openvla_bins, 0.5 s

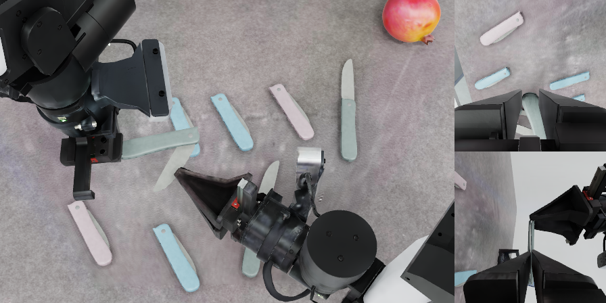R -44 27 638, -83 -51 23, -1 -41 -91, 2. L -121 -5 640, 15 39 91, -3 -91 40, 18. Camera 723, 2 -41 -91

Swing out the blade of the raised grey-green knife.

117 147 120 129 101 66 0 105 126 128 127 157 192 0
